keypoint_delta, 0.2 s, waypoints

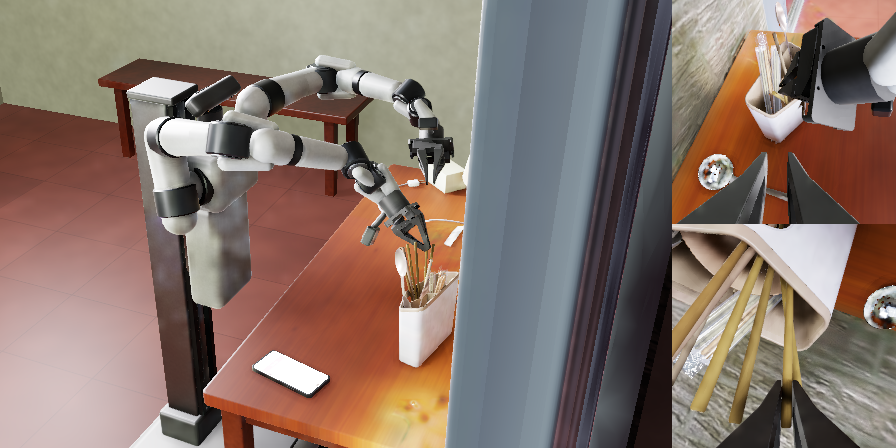R 194 925 1570, 58 65 -48, 32 36 88, 7. L 214 830 1705, -8 53 -84, -98 11 16, 13. Base. Camera 1133, 0 49 87, 100 0 0

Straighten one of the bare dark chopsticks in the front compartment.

R500498502502502506497497494 L500500499505497499496498500 B500500500
